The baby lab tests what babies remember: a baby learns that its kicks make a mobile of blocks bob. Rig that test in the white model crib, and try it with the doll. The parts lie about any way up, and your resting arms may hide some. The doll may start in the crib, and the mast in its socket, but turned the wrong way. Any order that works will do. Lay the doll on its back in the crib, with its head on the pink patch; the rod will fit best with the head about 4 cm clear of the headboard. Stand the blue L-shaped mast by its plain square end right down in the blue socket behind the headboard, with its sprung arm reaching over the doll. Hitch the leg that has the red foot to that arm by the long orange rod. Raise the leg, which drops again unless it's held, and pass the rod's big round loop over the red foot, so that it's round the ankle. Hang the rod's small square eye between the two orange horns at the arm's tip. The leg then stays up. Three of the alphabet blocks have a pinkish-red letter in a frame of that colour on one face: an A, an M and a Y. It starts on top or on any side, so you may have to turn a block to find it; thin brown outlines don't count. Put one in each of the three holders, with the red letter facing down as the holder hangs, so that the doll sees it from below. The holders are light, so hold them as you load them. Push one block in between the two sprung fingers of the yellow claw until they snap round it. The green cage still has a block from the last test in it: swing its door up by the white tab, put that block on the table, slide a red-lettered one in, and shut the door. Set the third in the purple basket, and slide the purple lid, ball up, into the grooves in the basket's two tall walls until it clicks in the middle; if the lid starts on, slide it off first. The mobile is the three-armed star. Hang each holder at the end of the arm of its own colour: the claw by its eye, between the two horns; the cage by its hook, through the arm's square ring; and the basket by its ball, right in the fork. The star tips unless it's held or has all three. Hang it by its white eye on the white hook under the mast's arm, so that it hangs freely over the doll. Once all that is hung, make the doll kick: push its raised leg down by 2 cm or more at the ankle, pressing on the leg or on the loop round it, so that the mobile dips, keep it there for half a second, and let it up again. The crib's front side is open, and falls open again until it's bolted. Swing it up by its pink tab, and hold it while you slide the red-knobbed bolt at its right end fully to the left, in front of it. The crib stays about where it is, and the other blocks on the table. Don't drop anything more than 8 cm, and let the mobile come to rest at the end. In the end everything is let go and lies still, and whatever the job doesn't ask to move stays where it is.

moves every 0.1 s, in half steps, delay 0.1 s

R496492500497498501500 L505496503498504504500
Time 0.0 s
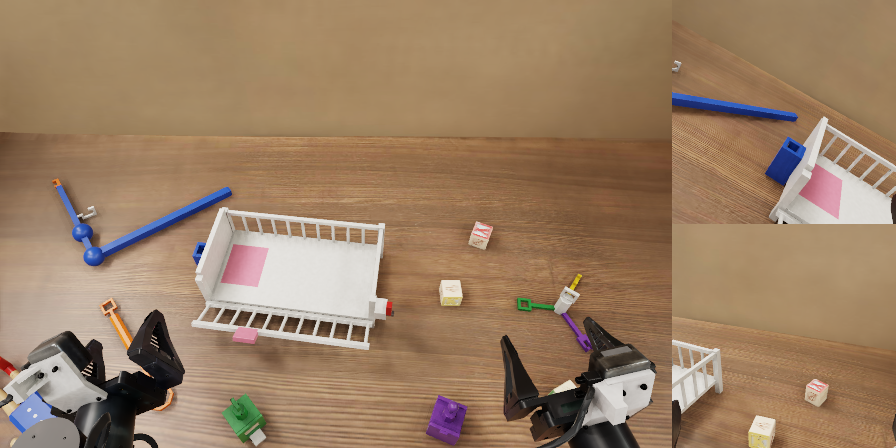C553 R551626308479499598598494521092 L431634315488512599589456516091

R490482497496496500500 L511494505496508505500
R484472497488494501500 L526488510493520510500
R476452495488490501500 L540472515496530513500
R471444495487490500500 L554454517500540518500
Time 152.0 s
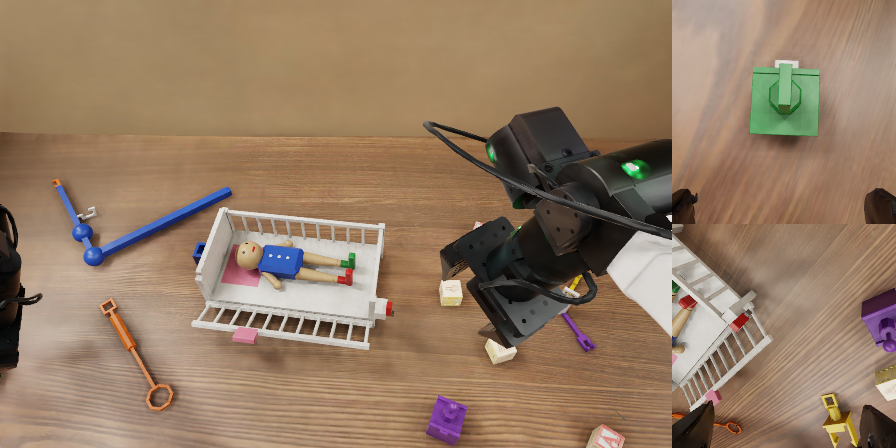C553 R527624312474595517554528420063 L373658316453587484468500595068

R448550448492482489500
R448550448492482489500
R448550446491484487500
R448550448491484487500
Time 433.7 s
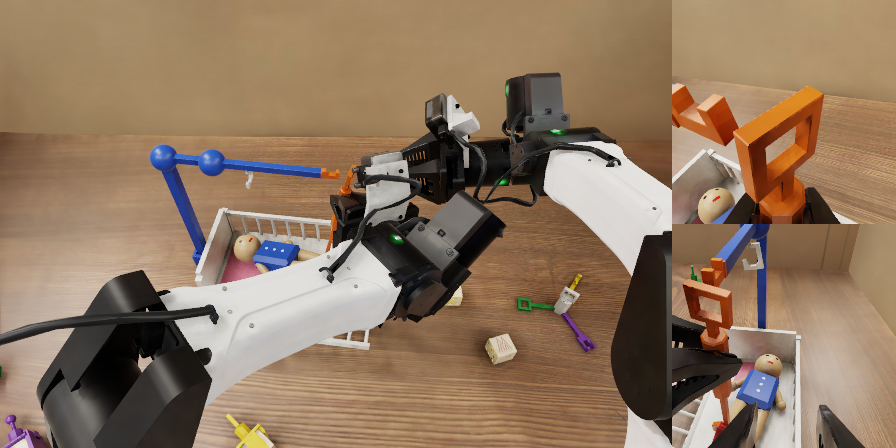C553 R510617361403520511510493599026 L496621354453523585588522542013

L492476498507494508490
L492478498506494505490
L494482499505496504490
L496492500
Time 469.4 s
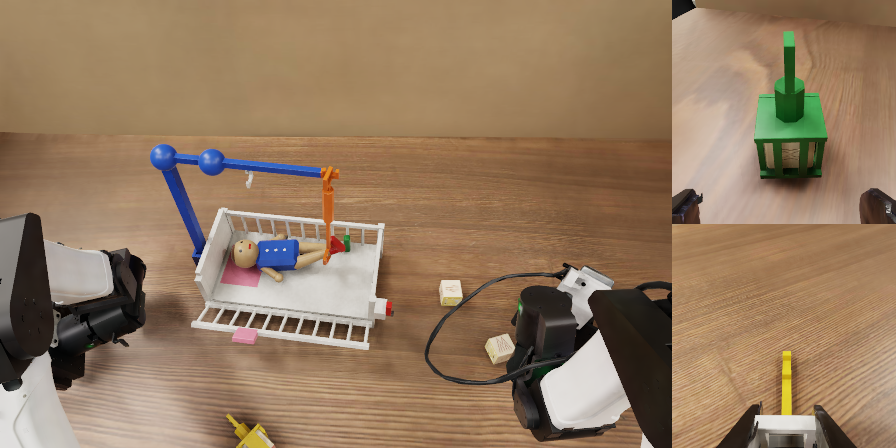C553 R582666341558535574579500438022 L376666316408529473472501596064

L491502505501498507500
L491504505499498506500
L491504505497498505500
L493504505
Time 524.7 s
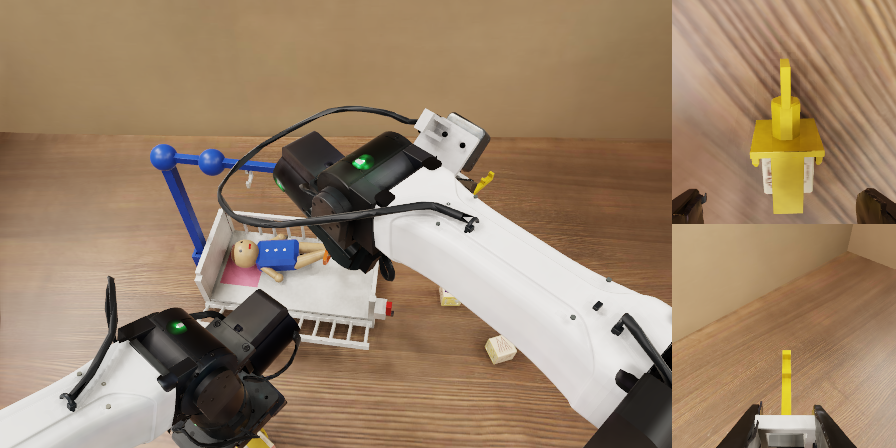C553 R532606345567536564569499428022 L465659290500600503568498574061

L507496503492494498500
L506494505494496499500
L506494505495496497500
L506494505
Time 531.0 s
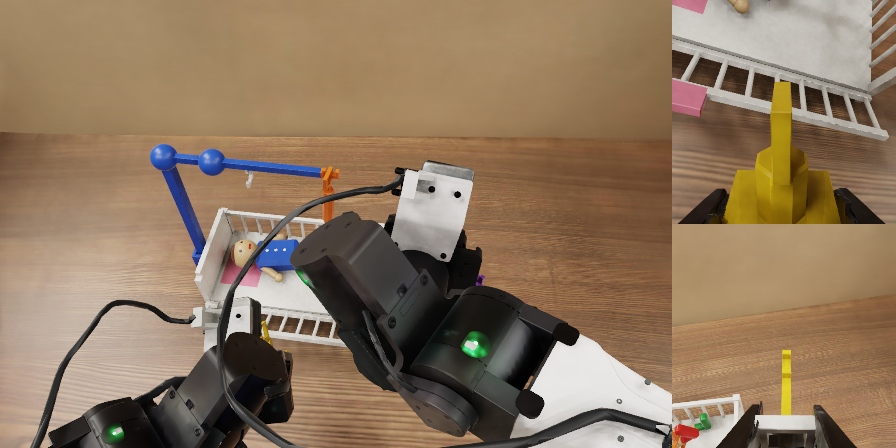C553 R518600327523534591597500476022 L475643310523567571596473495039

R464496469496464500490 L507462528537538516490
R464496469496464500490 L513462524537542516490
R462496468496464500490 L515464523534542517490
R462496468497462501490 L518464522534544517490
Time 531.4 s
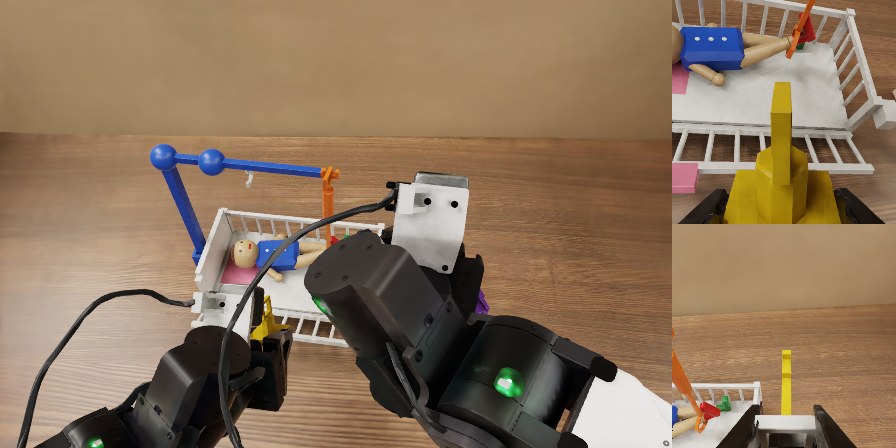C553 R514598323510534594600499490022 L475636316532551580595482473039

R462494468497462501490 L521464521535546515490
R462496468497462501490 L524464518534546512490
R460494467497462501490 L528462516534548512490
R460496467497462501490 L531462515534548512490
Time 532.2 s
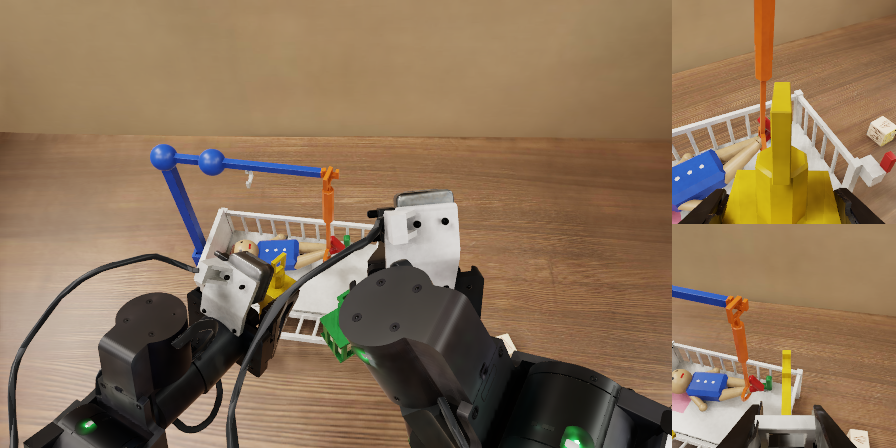C553 R508596316487535593599498514022 L479626326555528579581504442039

R463496466497464501490 L530462508532544507490
R464496469499466502490 L529460505530542506490
R464496469499466502490 L527458504530540506490
R464496469499468502490 L526450506531540504490
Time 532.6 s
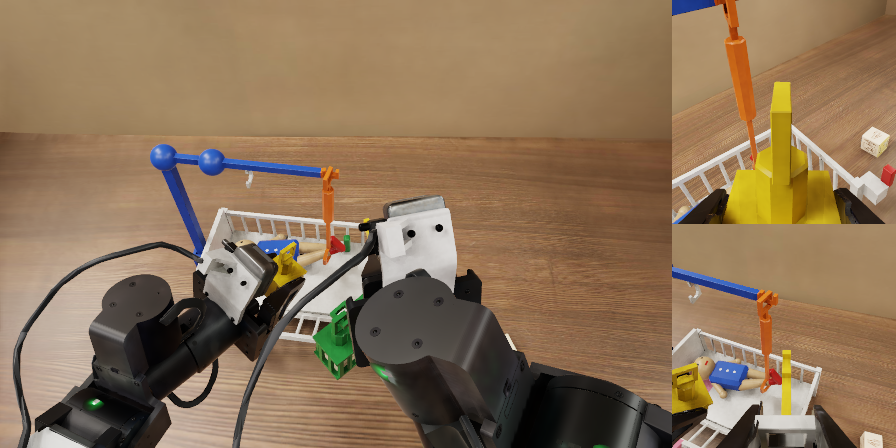C553 R505595313477535591597498525022 L481624328567520572570515431039

R466496470498470504490 L524442510534538503490
R467496471498470504490 L523434511535536501490
R469496472498472504490 L523430511537536502490
R469496472498472504490 L521432512535534501490
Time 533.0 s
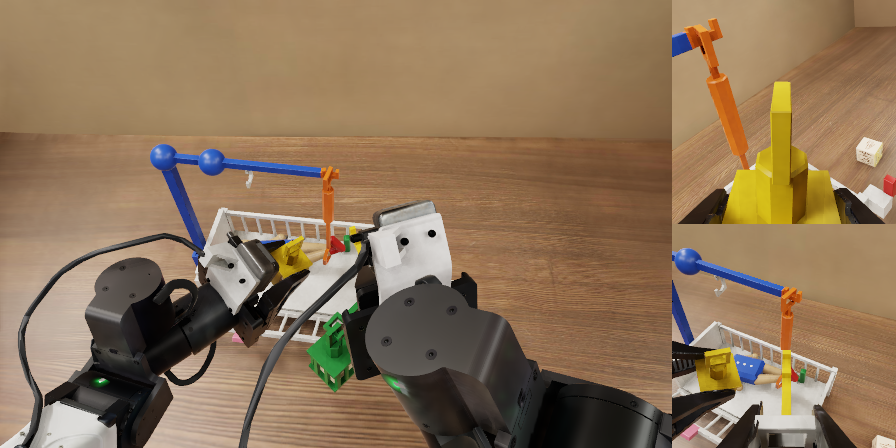C553 R503595311470536588594498534022 L484620331577512563559527423039

R471496473498474504490 L521434512537534502490
R476496477498478504490 L517444506529528501490
R476496477500478504490 L516450494524524501490
R477496478500480504490 L515450487522522500490
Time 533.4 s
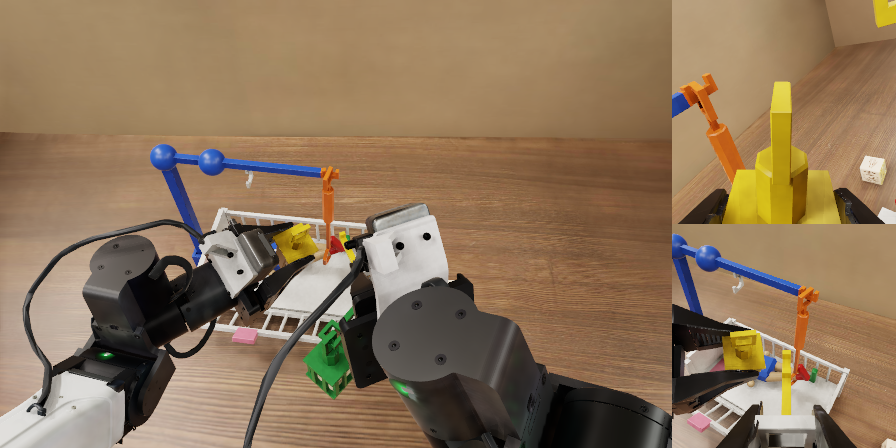C553 R501595310466536587593498537022 L486617332583507556551534421039

R479496479500480504490 L515448487522518500490
R479496479498482504490 L514450489522516500490
R477496478499480502490 L512452488521514499490
R478496476499480502490 L513454486518512500490
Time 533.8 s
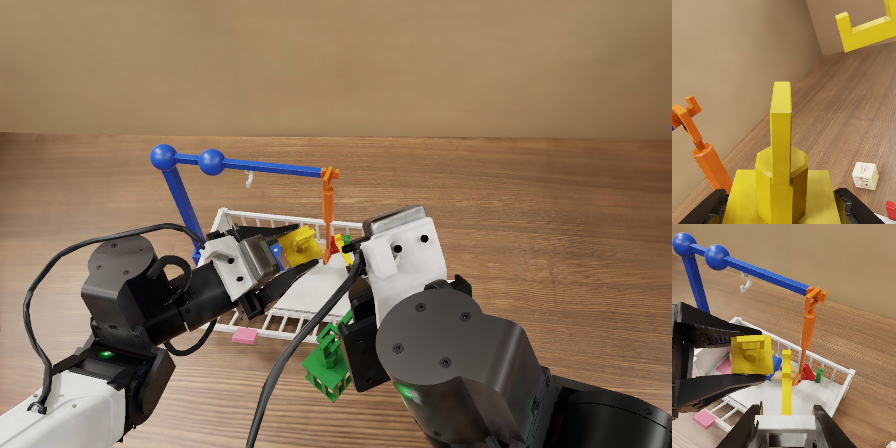C553 R501595309464536586592498540022 L487615331586505552546538420039

R476494475498478504490 L514458485516510499490
R480494477500480504490 L513456486514508498490
R481494480500482504490 L509460491512508497490
R485496481500484504490 L504464495512506497490
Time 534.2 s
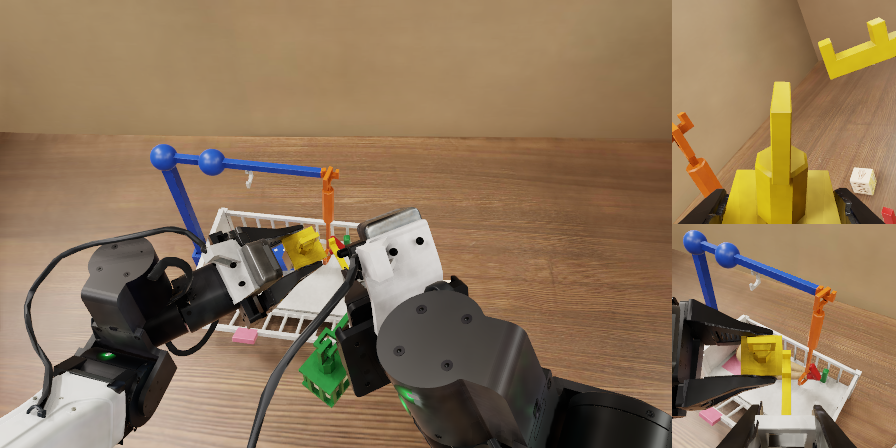C553 R500594308461536585590497543022 L488614329587504550545540420039

R484498483498484504490 L504464495510506498490
R484498483498486504490 L504466495510506498490
R484496483500486504490 L504466495510506498490
R487496485501488503490 L504468497510506498490
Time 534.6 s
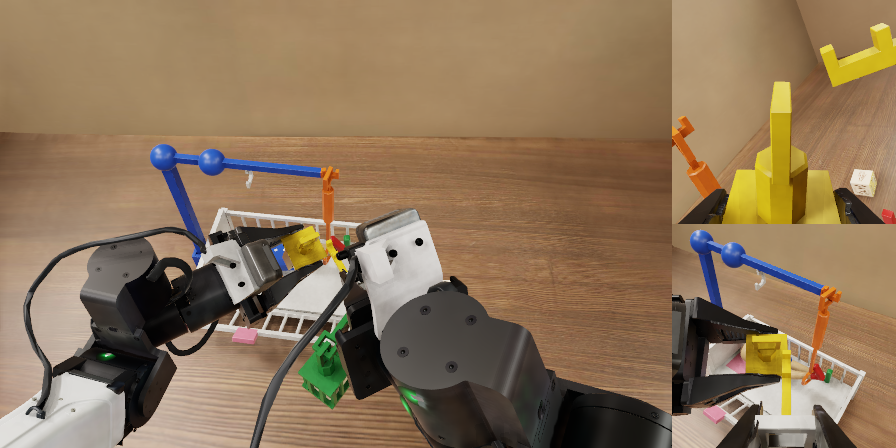C553 R499594307458536583589498545022 L488613329587503549544541420039

R492498489499492502490 L504474497507504499490
R494500495 L501484498
R496502498 L500492500
hold
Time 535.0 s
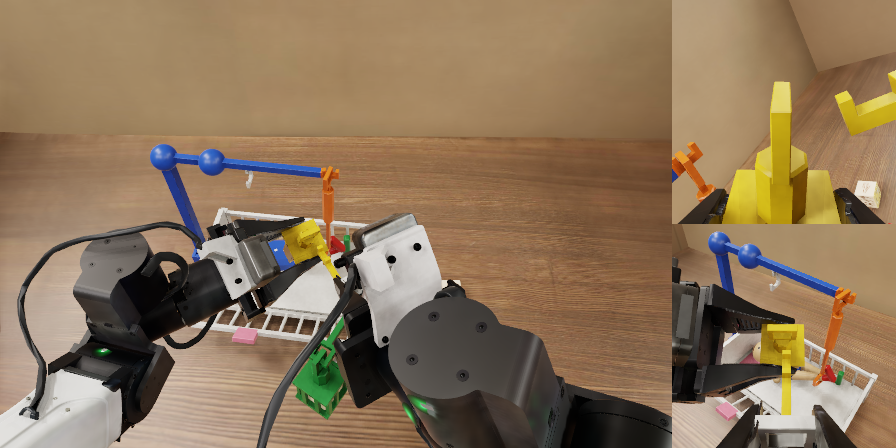C553 R498594306455536582587499548022 L489610329588501548543543421039

hold
hold
hold
hold
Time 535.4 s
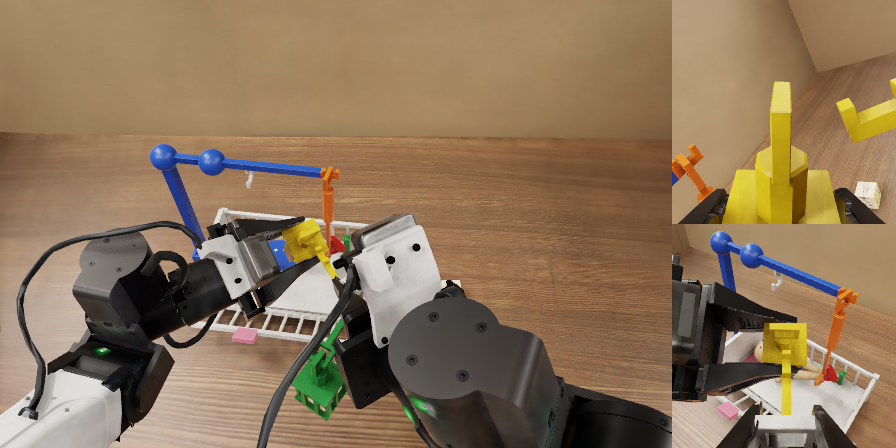C553 R498594306455536582588499548022 L489610329588501548543543421039

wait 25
L502504496
L503508495
L505506489504500497490
L509504486506500496490
L508512488
L503526490
L500530491493498501490
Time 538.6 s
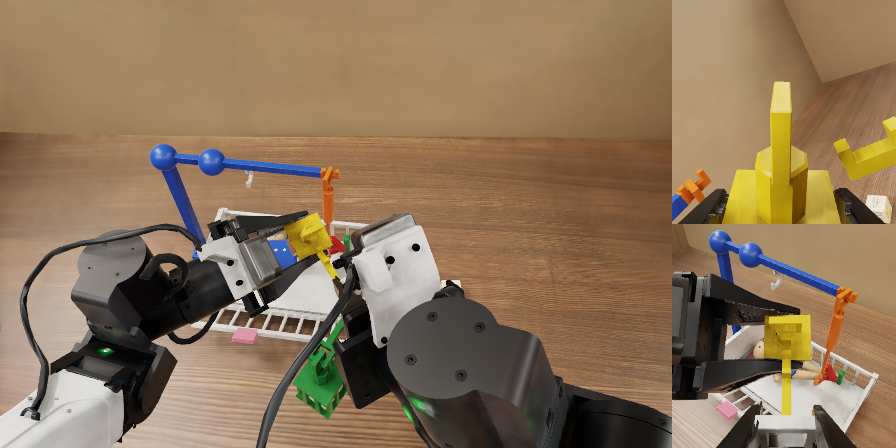C553 R498594306455536582588499548022 L490606328588496547543548423039

L500530491493498501490
L500528491493498501490
L500526491493500501490
L499518493
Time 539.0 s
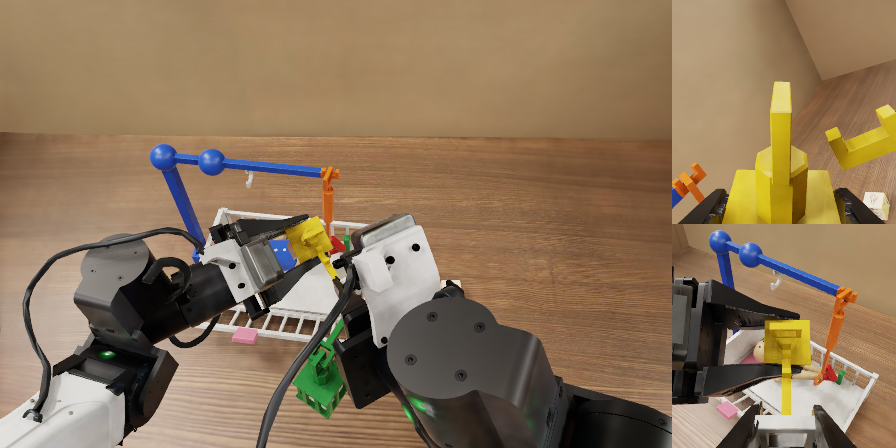C553 R498594306455536582588499548022 L490609327588498548543546422039

L500508496
L500504496
hold
hold
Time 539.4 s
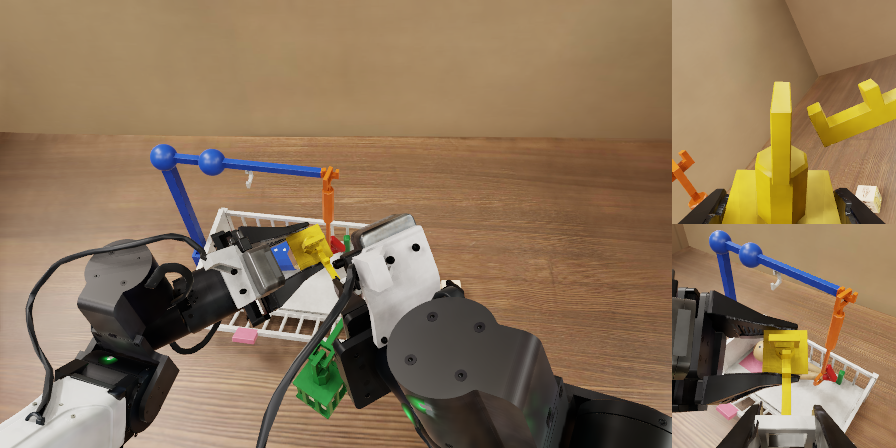C553 R498594306455536582588499548022 L490611327588499547543545422039

hold
hold
hold
hold
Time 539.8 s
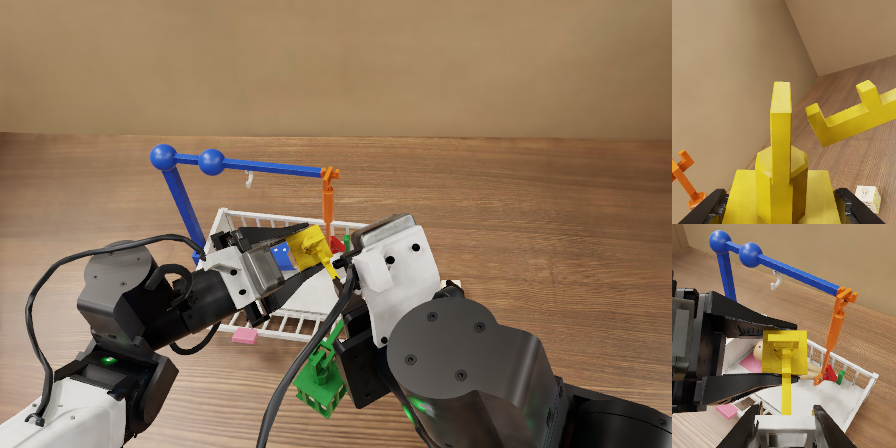C553 R498594306455536582588499548022 L490610327588498547543545422039

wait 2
L502500501
L501500503501498498490
hold
L498504504
L500506504
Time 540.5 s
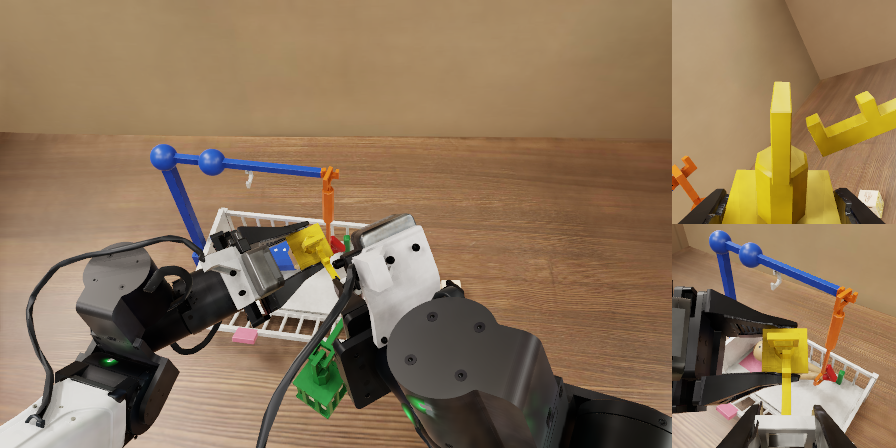C553 R498594306455536582588499548022 L490609327588497548544546422039

L501504503
L501504503
L499504502
L500504500
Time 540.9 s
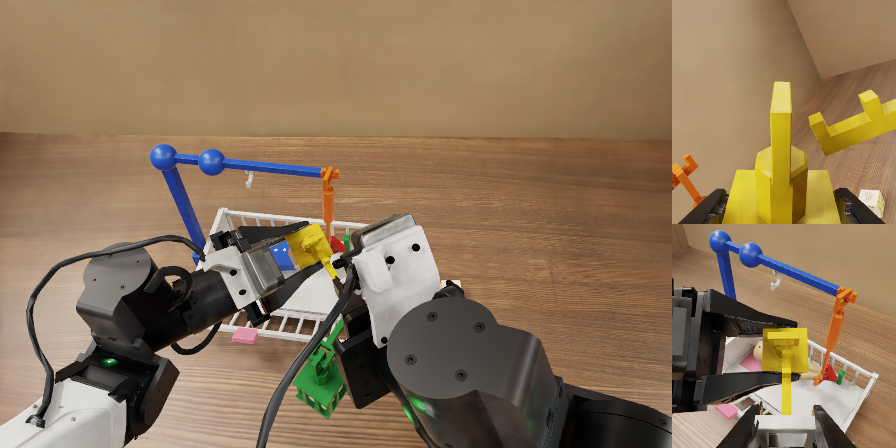C553 R498594306455536582588499548022 L490610327588497548544545422039

L500504500
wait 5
L503502495
L505502489
L507510490
L505512494499500502490
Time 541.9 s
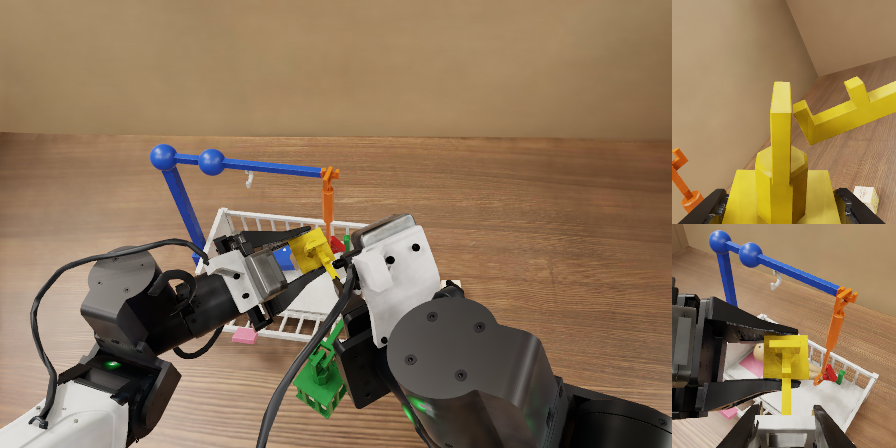C553 R498594306455536582588499548022 L491611326588498548544545422039

L503508493498500499490
L503506488495500497490
R500496500 L505506485489500495490
R500494500 L506506483486502493490
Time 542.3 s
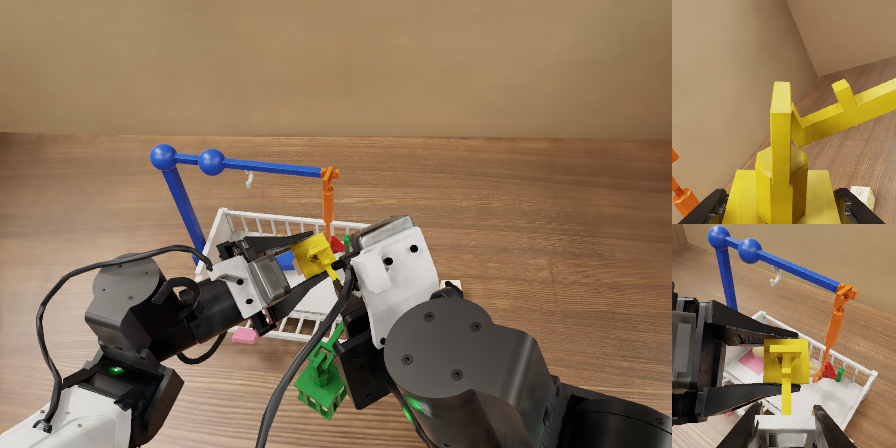C553 R498595306456537582588498548022 L492613325587498549545541421039

R500494500 L509506482483502489490
R500494500 L509508482477502487490
R500494500 L504504487483502489490
R500496500 L503500488479500488490
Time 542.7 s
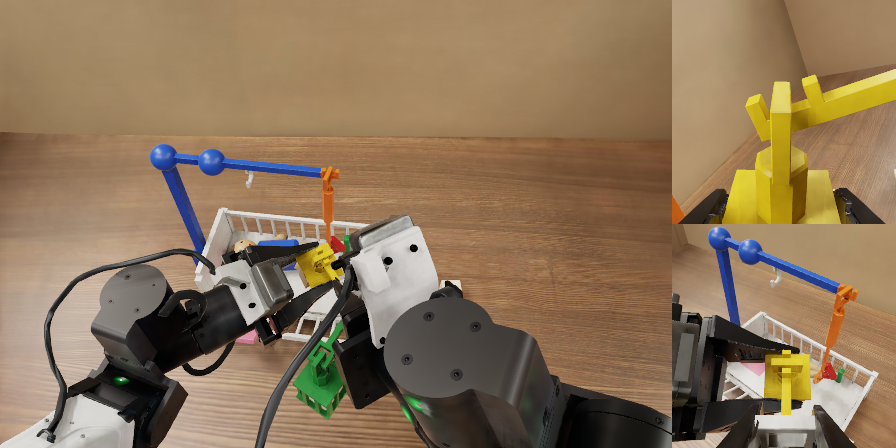C553 R498595306455537582588499548022 L493614323588498548546532417039

R500496500 L505502485474500485490
R500496500 L504500487476500486490
R500496500 L503498490479500488490
R500496500 L501498494488500492490
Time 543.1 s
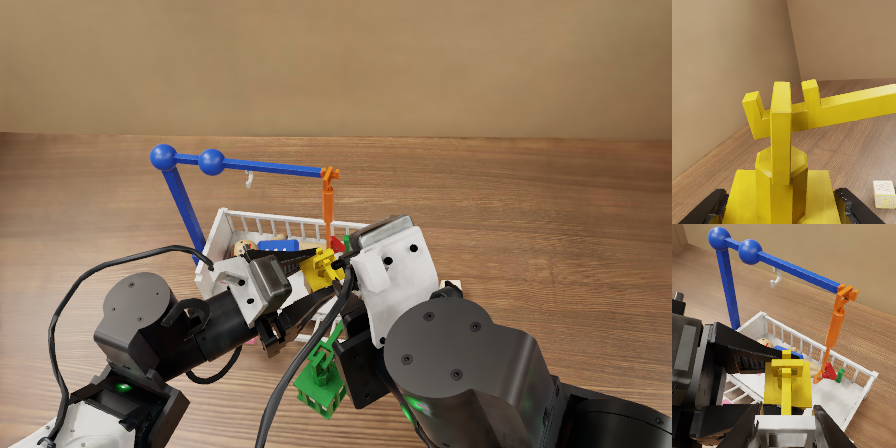C553 R498595306455537582588499548022 L494615321588498548548519414039

R500496500 L499496497494500495490
R500496500 L499496497
hold
hold
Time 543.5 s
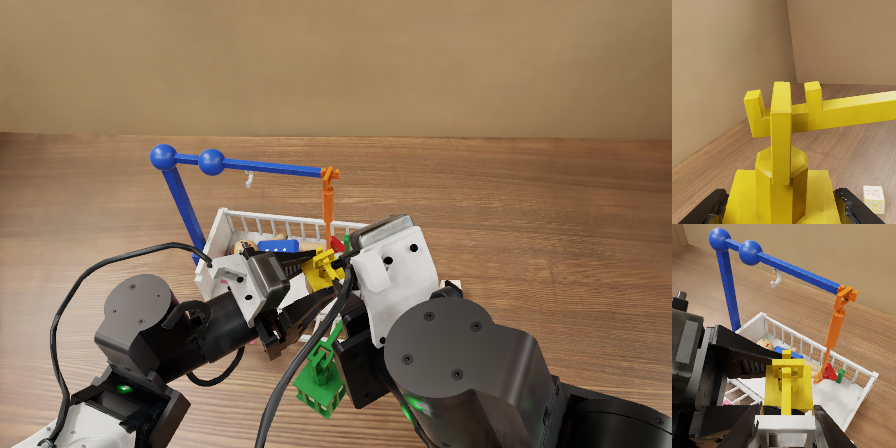C553 R498595306455537582588499548022 L494615321588498548548515414039

hold
hold
hold
hold
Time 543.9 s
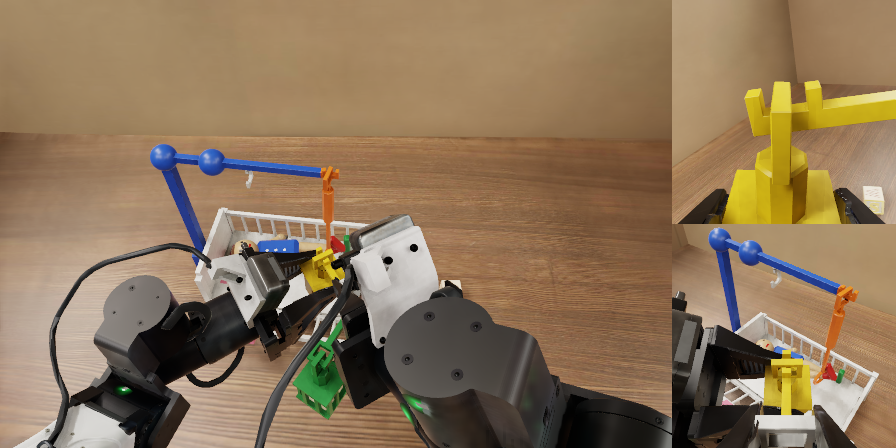C553 R497595306455536582588499548022 L494614321587498549548515414039

hold
L500498500500500500521
L500498500500500500521
L500500500500500500514
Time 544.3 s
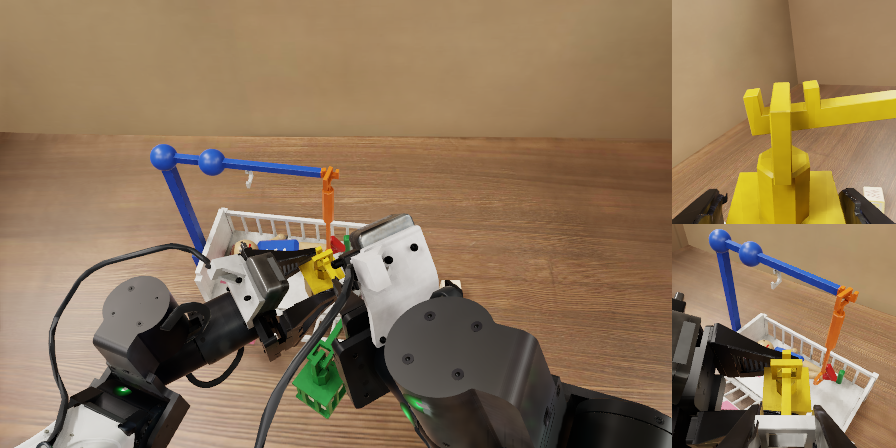C553 R497594306455536582588499548022 L494614321587498549548515414058

hold
hold
hold
hold
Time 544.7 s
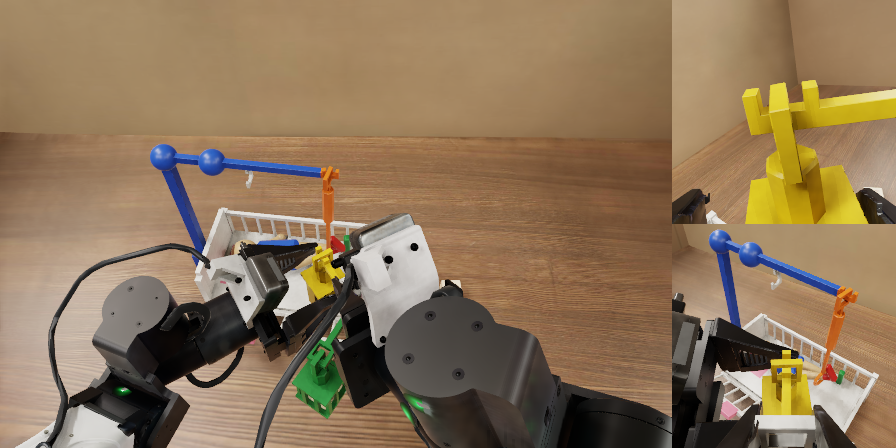C553 R497594306455536582588499548022 L494614321587498549548515414059

hold
L486498493502498501500
L473496487
L475494488504498500500
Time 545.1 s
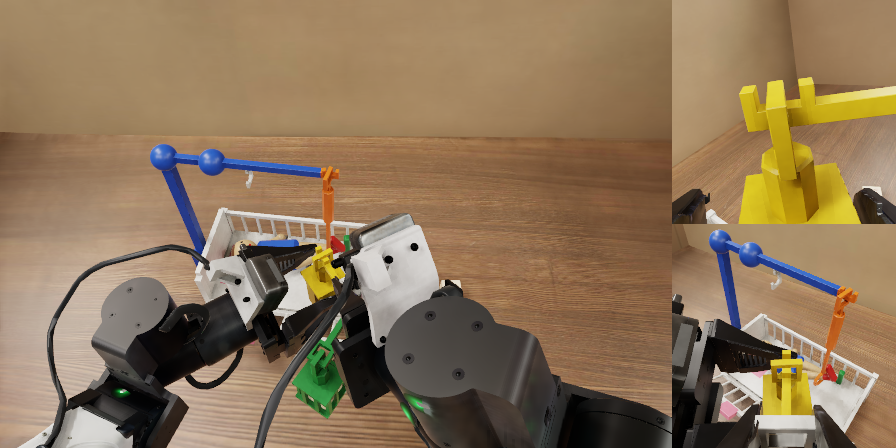C553 R497594306455536582588499548022 L492614320587498549549515414059

L474496490
L475506488
L479504488
L482504487
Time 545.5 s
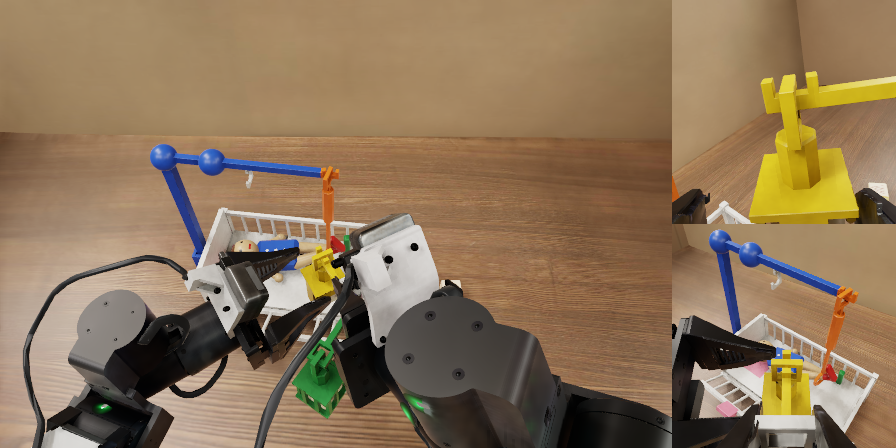C553 R497594306455536582588499548022 L488613319586496552551517416059

L485504486
L485506486
L485506486497506501500
L484508488496506503500
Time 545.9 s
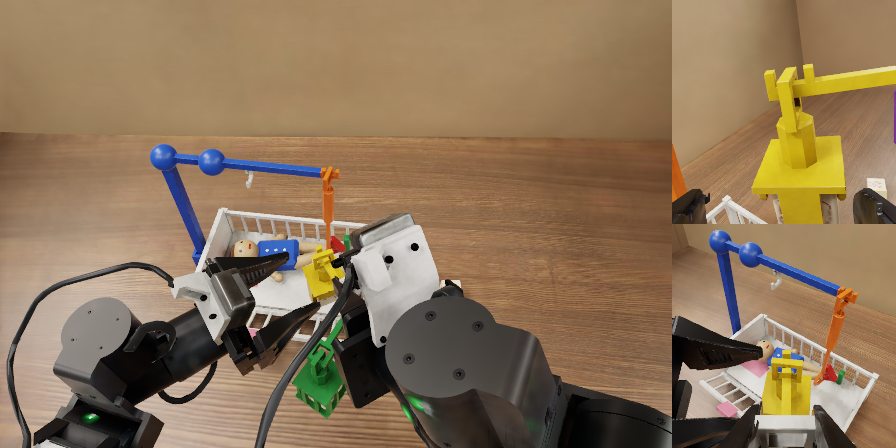C553 R497594306455536582588499548022 L486614317586496551551517416059

L486506489497506501500
L492504489497506501500
L496504494
L498502495
